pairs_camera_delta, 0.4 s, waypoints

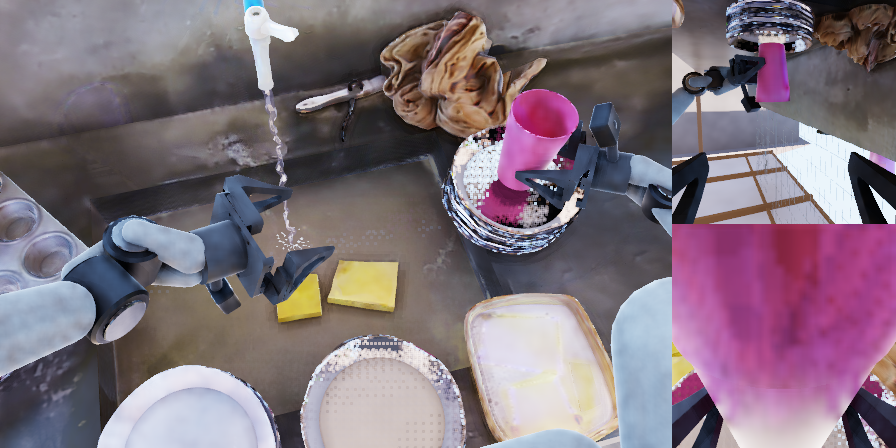R 282 -97 859, -90 -22 37, 38 -80 47, 69. L -37 -1 674, 79 -27 56, -55 -72 43, 89. Camera 906, 0 -50 -86

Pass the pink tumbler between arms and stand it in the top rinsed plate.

R: position x=-1 y=+4 z=+7 rotation rx=+0.3 ry=-0.1 rz=-0.5 grip=-8 | L: position x=+0 y=-1 z=+0 rotation rx=+0.1 ry=+0.1 rz=-0.1 grip=+1
